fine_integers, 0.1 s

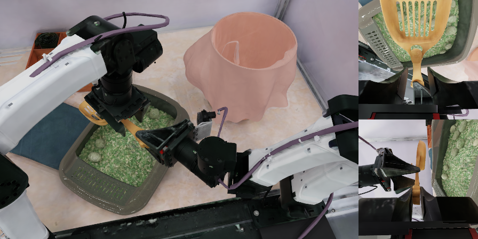R 187 31 186, 80 59 -7, -6 -3 -100, 16. L 225 63 189, 16 15 -98, 60 -80 -2, 46. Camera -113 4 716, 52 -10 -85, -19 -98 0
18729,3111,18595,-14968,7695,-6984,1568,22512,6270,18909,-28839,-9487,-3110,4628

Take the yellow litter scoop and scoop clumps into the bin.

18596,2813,17185,-15494,7688,-7109,0,22688,7626,22500,-29016,-8916,-5070,4634
